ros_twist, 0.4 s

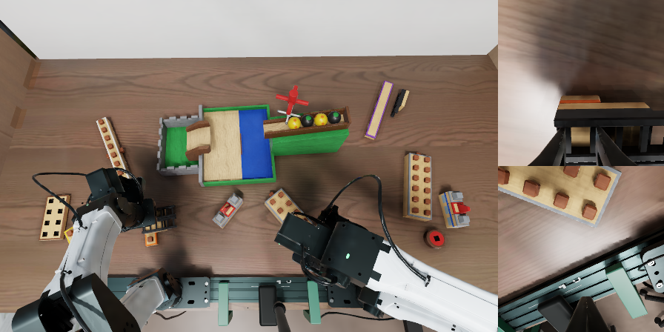R 81 -98 145, 0 0 -100, -48 -88 0, 0. L 196 335 46, 17 3 -99, 18 -98 0, 19. Camera 60 37 806, 34 2 -94, 0 -100 -2

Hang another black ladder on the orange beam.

right_twist: {linear: {x: 0.000, y: 0.000, z: 0.000}, angular: {x: 0.00, y: 0.00, z: 0.00}}
right_gripper: {position: 0.000}
left_twist: {linear: {x: 0.001, y: 0.000, z: 0.001}, angular: {x: 0.00, y: -0.01, z: 0.00}}
left_gripper: {position: 0.034}
